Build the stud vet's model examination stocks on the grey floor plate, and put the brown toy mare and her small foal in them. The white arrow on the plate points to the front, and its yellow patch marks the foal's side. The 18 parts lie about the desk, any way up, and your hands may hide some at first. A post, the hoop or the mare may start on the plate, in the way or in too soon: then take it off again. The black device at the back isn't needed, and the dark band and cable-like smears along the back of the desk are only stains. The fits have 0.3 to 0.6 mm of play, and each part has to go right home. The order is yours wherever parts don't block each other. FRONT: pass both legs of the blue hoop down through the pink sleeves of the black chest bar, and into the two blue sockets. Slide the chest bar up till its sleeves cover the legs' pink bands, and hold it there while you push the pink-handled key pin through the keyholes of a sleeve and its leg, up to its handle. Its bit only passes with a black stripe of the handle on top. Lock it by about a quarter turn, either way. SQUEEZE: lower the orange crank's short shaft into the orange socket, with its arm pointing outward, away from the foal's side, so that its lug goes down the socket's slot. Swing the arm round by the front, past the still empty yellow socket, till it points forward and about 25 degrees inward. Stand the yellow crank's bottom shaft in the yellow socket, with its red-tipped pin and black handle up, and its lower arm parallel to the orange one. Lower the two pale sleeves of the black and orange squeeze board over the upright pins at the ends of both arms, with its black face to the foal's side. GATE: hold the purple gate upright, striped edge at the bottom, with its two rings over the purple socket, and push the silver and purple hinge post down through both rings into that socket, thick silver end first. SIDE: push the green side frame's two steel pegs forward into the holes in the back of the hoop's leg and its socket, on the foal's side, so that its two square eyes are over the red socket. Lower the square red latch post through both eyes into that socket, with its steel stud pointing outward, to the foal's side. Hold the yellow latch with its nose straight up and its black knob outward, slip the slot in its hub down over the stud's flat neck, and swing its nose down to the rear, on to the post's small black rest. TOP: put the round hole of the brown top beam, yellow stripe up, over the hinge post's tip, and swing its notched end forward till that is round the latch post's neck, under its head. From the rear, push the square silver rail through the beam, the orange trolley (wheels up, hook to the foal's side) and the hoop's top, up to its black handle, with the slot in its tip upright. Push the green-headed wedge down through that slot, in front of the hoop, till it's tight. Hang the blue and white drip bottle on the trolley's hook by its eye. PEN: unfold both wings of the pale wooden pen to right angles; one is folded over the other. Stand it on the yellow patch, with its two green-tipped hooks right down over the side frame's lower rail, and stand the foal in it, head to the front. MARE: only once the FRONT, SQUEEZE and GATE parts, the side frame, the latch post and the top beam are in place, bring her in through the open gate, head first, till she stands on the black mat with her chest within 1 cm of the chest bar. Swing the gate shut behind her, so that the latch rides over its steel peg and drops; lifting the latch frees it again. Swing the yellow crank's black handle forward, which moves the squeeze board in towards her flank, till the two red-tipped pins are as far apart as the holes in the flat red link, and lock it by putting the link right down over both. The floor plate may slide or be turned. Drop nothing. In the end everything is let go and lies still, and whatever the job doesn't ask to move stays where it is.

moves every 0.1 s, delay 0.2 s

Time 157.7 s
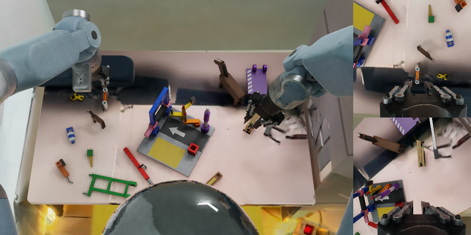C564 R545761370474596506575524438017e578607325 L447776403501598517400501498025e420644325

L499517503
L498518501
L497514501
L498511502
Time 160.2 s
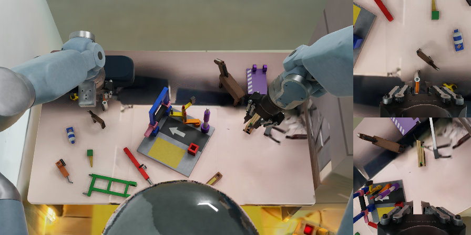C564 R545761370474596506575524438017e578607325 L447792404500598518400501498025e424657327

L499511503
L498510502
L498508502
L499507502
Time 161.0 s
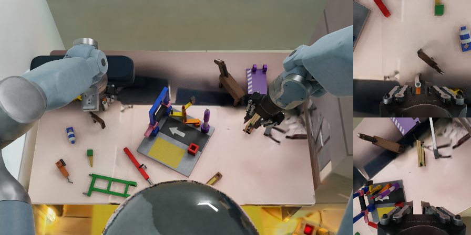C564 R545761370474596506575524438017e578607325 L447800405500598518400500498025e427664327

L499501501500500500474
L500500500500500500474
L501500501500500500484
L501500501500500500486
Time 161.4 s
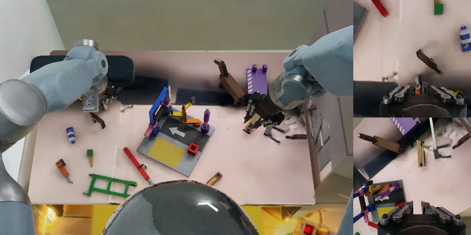C564 R545761370474596506575524438017e578607325 L447800405500598518400500498015e426666327

L501500500500500500485
L500500500500500500485
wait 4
L500487500
L500473500
L503466494500495499490
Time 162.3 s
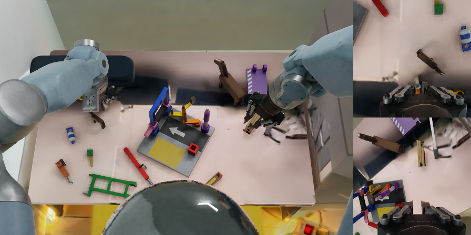C564 R545761370474596506575524438017e578607325 L447799404499599517400499498015e425663327

L507469485500491499490
L512474471500488499490
L515475464500485499490
L516482461499485499490
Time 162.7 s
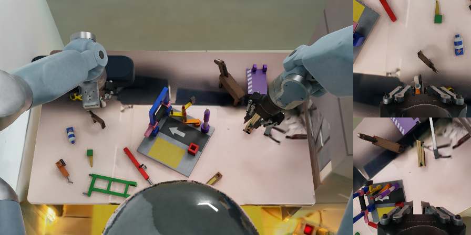C564 R545761370474596506575524438017e578607325 L448787400497598518401500485015e420654325

L516488462499485499490
L511495474500491500490
L510498475500491500490
L510499470500486499490e490501496
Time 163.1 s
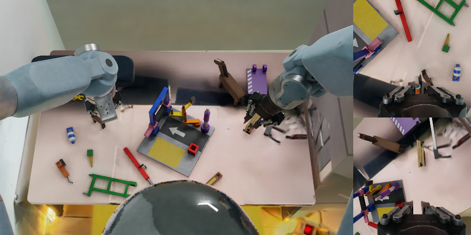C564 R545761370474596506575524438017e578607325 L453782386494598517406500465015e414647323

L509499477499491499490e491503497
L510502475499490499490
L511503470500485500490
L510504473499491499490
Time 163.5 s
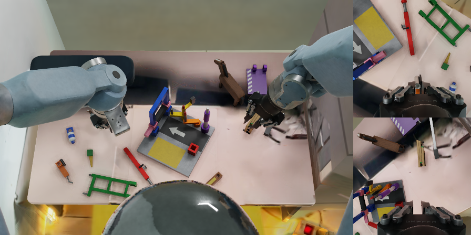C564 R545761370474596506575524438017e578607325 L456781378491598516414500449015e412647322

L509511477499493499490
L507517478500489500490
L510520473499489500490
L507511484499495499490
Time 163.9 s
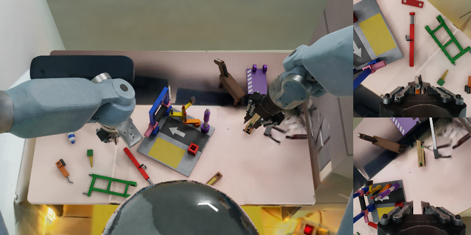C564 R545761370474596506575524438017e578607325 L459785367488598514423500436015e412650322

L505510489500497499490
L504511491500495500490
L505513487499495500490
L505510491500496499490
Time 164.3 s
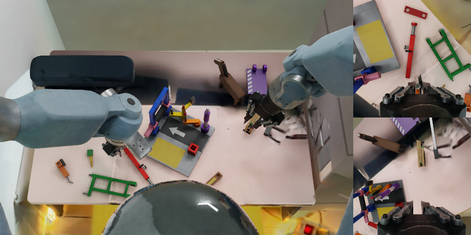C564 R545761370474596506575524438017e578607325 L461790362487598513429500430015e412654322

L503508494500497499490
L502507494500497500490
L502506495
L504506495500498499490
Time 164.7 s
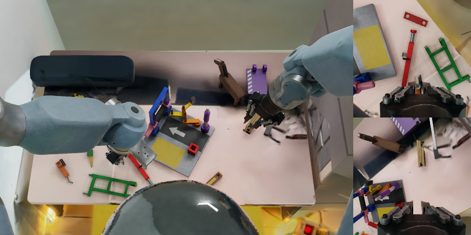C564 R545761370474596506575524438017e578607325 L462794359486598512432500426015e413657323

L503505494
L502505495499498500490
L501503497
hold
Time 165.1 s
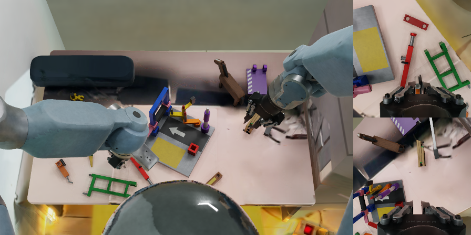C564 R545761370474596506575524438017e578607325 L463796357487598512434500425015e413659323

hold
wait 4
L500503500
L501506500
L501508500500499499490
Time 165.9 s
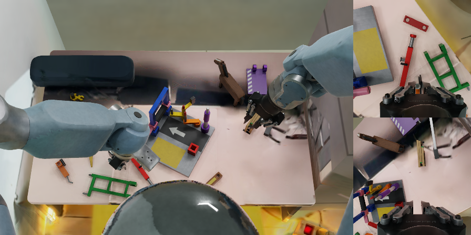C564 R545761370474596506575524438017e578607325 L464797356486598511435500424015e414661323

L500507500
L499506500
L499505500
L499503500
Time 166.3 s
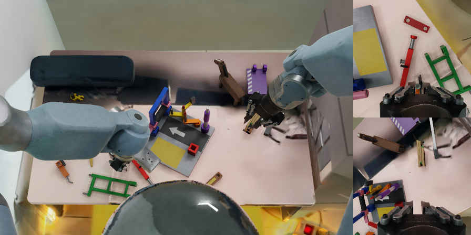C564 R545761370474596506575524438017e578607325 L464799356487599511435500424015e414662323

L500502501
L500501501500500500514
L500500500500500500512
L500500500500500500510
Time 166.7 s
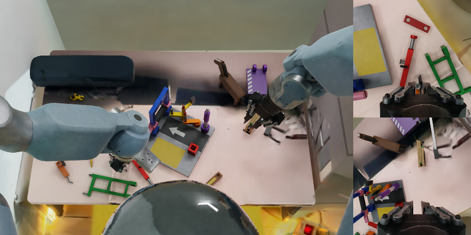C564 R545761370474596506575524438017e578607325 L464800356487599511436500424015e414663323

hold
hold
hold
hold
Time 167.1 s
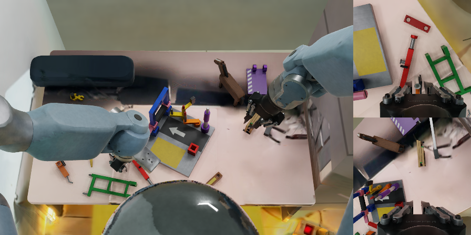C564 R545761370474596506575524438017e577608326 L464800356487599511436500424025e414662323

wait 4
R485505499498507501514 L501490499
R471510498497514503514 L502479498
R474508496498510503510 L502481499
R476509495497510503500 L498485503501507502500
R469510496497515503500 L494485505502512504500
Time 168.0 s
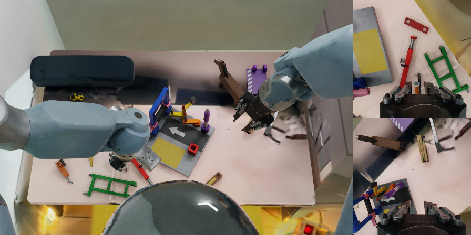C564 R537764370472596508563524426030e575610328 L464794356487598511434500425025e414658323

R474508496497510502500 L495488506502510503500
R474508494497510503500 L493491505502511504500
R470511498497515504500e502515508 L490491508503515506500
R474509496498510503500e504513506 L493492506502511504500
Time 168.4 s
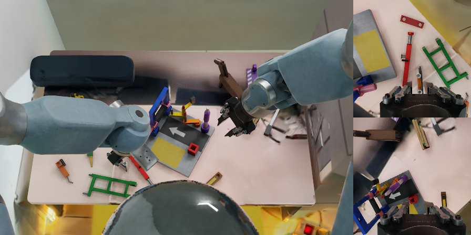C564 R528766369471595509549523416030e574613330 L462790359484597516425499434025e414653323

R474508495498511503500 L492492506501511504500
R469509497497515504500 L490491509502515505500
R474508494497510503500 L492492507502511504500
R475508496498510503500 L492492506502511504500e497493498
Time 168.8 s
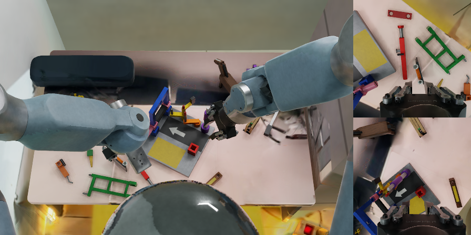C564 R516770368469594512531522407030e573618333 L459787363482596522413495450025e416648324

R469510498498515504500 L491491508503515505500e497491498
R474508496498510503500 L492493505502510504500
R475508496497510503500 L492492505502511504500
R470509499497515504500e501524508 L491490509502515505500
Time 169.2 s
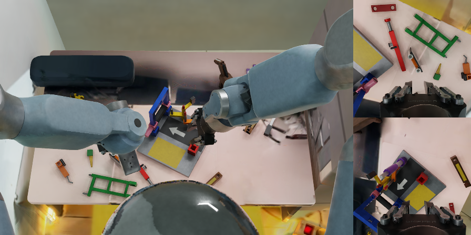C564 R506774366467593514515520403030e572625336 L456783365480594528407491464025e416644323

R474508497498510503500e504522506 L492493506502511504500
R474508497498511503500 L492493506502511504500e495493497
R470509500497516504500 L491491507502515505500e494491496
R474507496498510503500 L491492506502510504500
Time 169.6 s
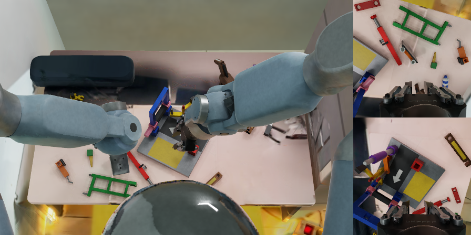C564 R497777366467593518495517402030e570632339 L454780369481592535403486482025e417640323

R475508498498511503500 L492492506502511504500
R469510499497515504500e496530506 L491491508502515505500
R474508496498510503500e499527505 L491493505502511504500
R474507497498511503500 L492493505502511504500e494493496
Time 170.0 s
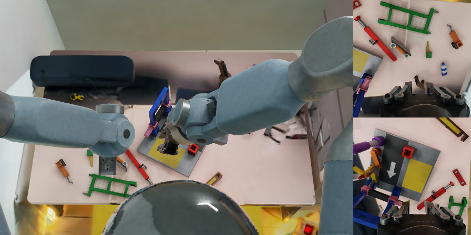C564 R485780364466592521475512404030e568640341 L451776373482589541402480500025e415636321

R469509499497516504500 L491491507502515505500e493491495
R474507497498511503500 L491493506501510504500
R475508497498510503500 L491492506502510504500
R471509499497514504500e493534501 L492491508503514504500
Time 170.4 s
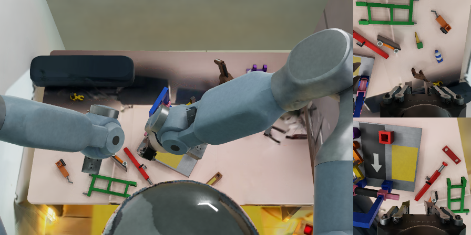C564 R475784363466591523459508409030e564651342 L448773375484587546405474516025e415632320

R474507497498511503500e497534500 L491493505501511504500
R480507498498510503500 L491494503501508504500
R480506499498510503500 L493494505502509503500e494495496
R481506498498508502500 L494495503501508503500e493496495
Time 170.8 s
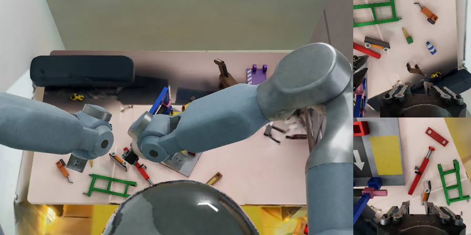C564 R466786362467591527444504418030e561662343 L446770379487585552410468530025e414629318

R484504499499506502500e496522497 L493496502501506503500
R488503500499506502500e501523496 L496496502501506502500
R494503499498504501500 L496499500
L495498501500503501500
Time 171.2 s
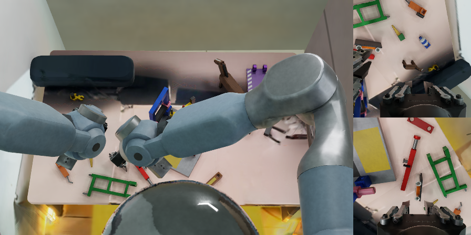C564 R459788361467590528436500423030e558668342 L444768380490583555415464539025e413627317

L496497502501505502500
Re507512497 L494496503501506502500
Re509515496 L495497502500506502500
L494496503501505502500
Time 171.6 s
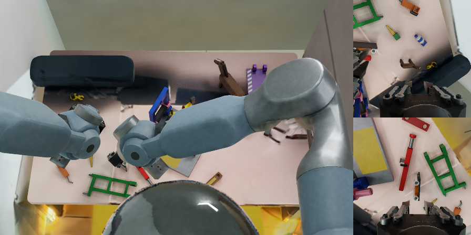C564 R459788361468591528435500424030e559671341 L443767382492583556419462544025e413625317

L495496503501506502500
R502500501 L496498501500503502500
R502500501e505507498 L496499500
Re505507498
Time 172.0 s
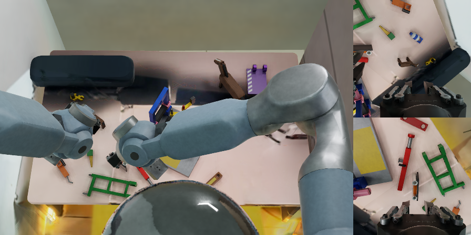C564 R459789361468591528435500424030e561675341 L442766383494582557423460549025e413624316

hold
hold
hold
hold
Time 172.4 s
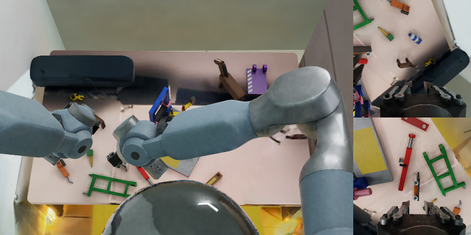C564 R459789362468591528435500424030e561677340 L442766383493582557423460549025e413623316

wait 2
R498508502
R496515505
R496516504
R498513504
R497511503e499514496
R497510502e500515495
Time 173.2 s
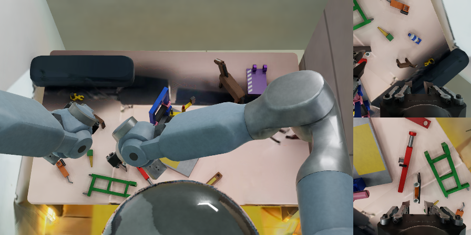C564 R458794363468591528435500424030e560679339 L441766383493582557423460549025e413623316

R497508501
R499504503
R497503501
R496504501
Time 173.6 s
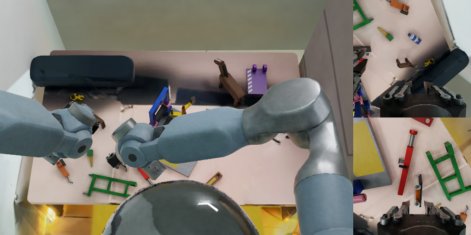C564 R457797364468591528434500425030e559683338 L441766383493582557423460549025e413623316

R496505501e499510497
R498505501e501510496
R499504501
R500502502500500500470
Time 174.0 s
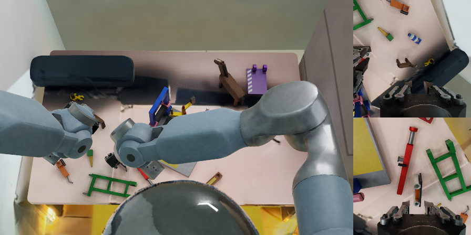C564 R456798364468591527435500424030e559685338 L441766383493582557423460549025e413623316

R499501501500499500470
R499500500500499500480
R499500500500500500486
R499500500500500500486
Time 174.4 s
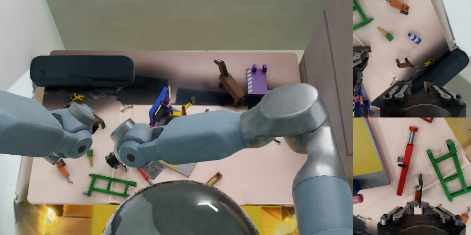C564 R456799364468591527435500424015e559685338 L441766383493582557423460549025e413623316

R499500500500500500486
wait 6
R501486500
R503471500
R514471498498500500490
R526480495495500500490
R527489495495500500490
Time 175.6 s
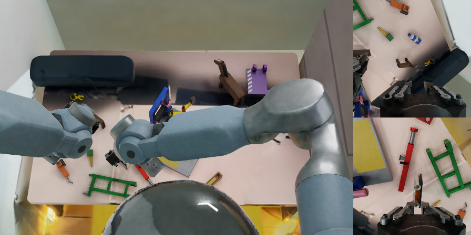C564 R458791364468591526435499424015e562682338 L441766383493582557423460549025e413623316

R526489497495499499490e519477502
R529488496494498498490e518470503
R536487501495498497490
R525492500496499498490
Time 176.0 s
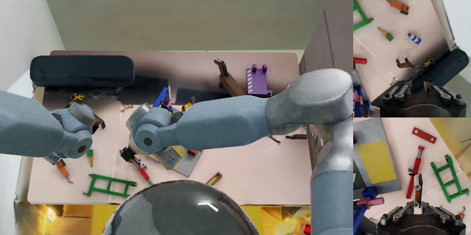C564 R470787362470594518436494424015e571674339 L441766383493582557423460549025e413623316

R523491500495498498490e507472502
R528488500494496497490e505462503
R537484509495496495490
R525490505496498497490
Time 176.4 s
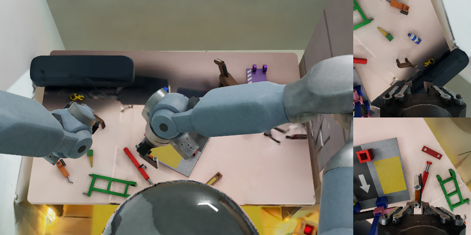C564 R481783363473596510438491422015e576663340 L441766383493582557423460549025e413623316

R523490508497498497490e497469501
R528487507495496496490e493461501
R534482516496495495490
R523488512497497497490
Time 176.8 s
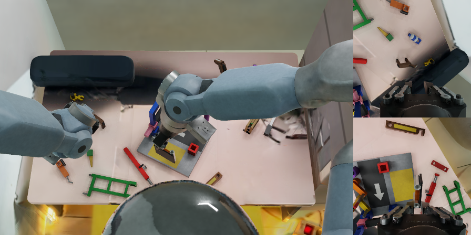C564 R492778364478598501442488420015e577652340 L441766383493582557423460549025e413623316

R518491518500499499490e493475499
R519489524502498500490e490470499
R524485533504497500490
R515491520
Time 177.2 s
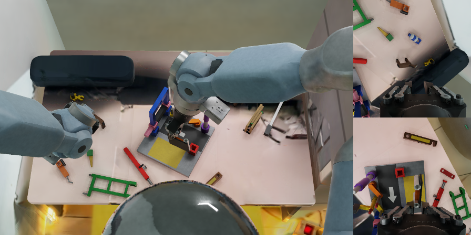C564 R500774371480598498445488417015e575642340 L441766383493582557423460549025e413623316

R503497522506501503490e493487499
R494499527509501506490e491489500
R497499528509501505490
R499500518506501503490
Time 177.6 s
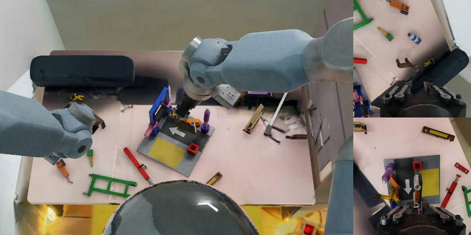C564 R501771382475597507446492416015e574637339 L441766383493582557423460549025e413623316

R499501513505501503490
R496501513505501503490
R496501511505501503490e499502501
R495500510504500503490e499501500
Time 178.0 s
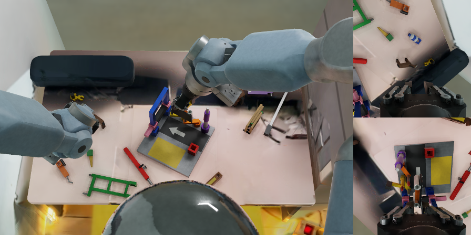C564 R500771389470594515445497416015e574637339 L441766383493582557423460549025e413623316

R498501507503500502490
R498501506
R499501505502501501490
R498500507503501502490
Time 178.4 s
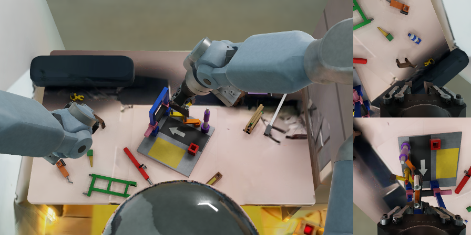C564 R498771393467592521445499417015e574638339 L441766383493582557423460549025e413623316

R497500505502500502490
R498501503501500501490
R498500503
hold
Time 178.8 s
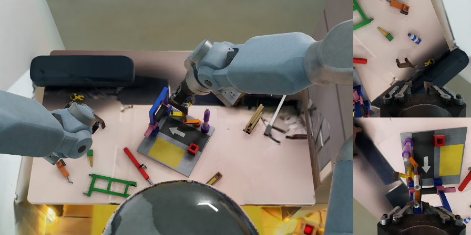C564 R497771395465591523445500417015e575638339 L441766383493582557423460549025e413623316

hold
hold
hold
hold
hold
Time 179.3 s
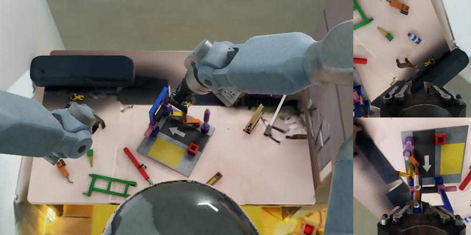C564 R497771395465591523444500417015e575639339 L441766383493582557423460549025e413623316

hold
R500502499
R501505499500499500490
R501506499
R501504499
R501502499
R502501499
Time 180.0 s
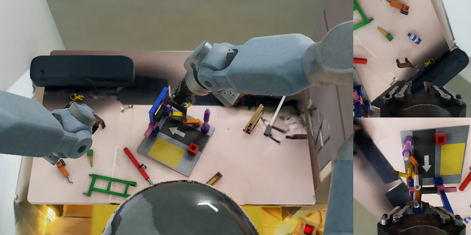C564 R497773395465591523445500416015e575640340 L441766383493582557423460549025e413623316

R502501499
hold
hold
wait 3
R502500501
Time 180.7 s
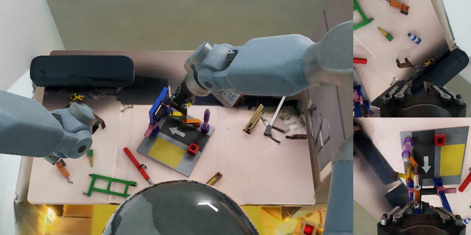C564 R497773395465591523445500416015e575640340 L441766383493582557423460549025e413623316

hold
hold
hold
hold
R500500500
R499500501
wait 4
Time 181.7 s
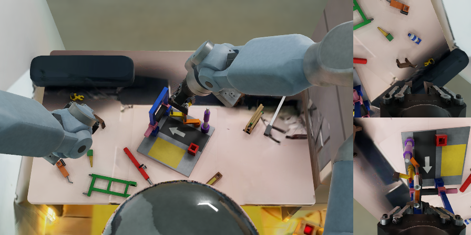C564 R497773395465591523445500416015e575640340 L441766383493582557423460549025e413623316

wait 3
R499501499
R499502499
R500502500
R500502501
R500502501
R500503500
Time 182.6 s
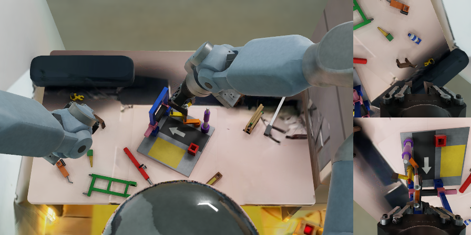C564 R497774395465591523445500416015e574641340 L441766383493582557423460549025e413623316

R500505500
R500506500
R500507500
R501507501
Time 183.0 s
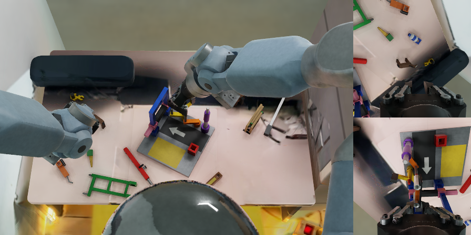C564 R497775395465591523445500416015e574642340 L441766383493582557423460549025e413623316

R501504501
R501504501
R501505501
R501507500e503508500
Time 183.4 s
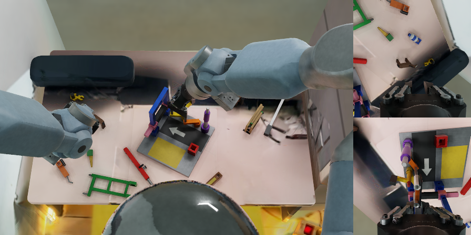C564 R497777395465591523445500416015e574643340 L441766383493582557423460549025e413623316

R501507500e503509500
R501504501
hold
hold
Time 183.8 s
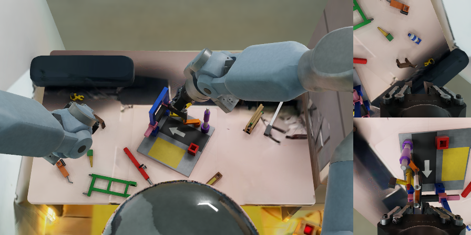C564 R497780395465591523445500416015e574645341 L441766383493582557423460549025e413623316

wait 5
R498500500500494500490
R496500500500489500490
R498501501500493500490
hold
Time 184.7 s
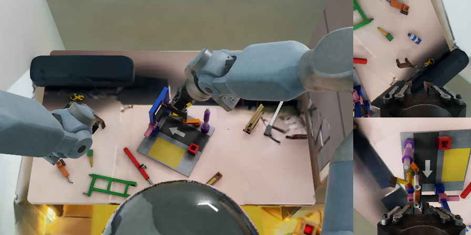C564 R496780395463591520453500412015e573646341 L441766383493582557423460549025e413623316

hold
hold
hold
hold
R499500498
R499500498
R499500498
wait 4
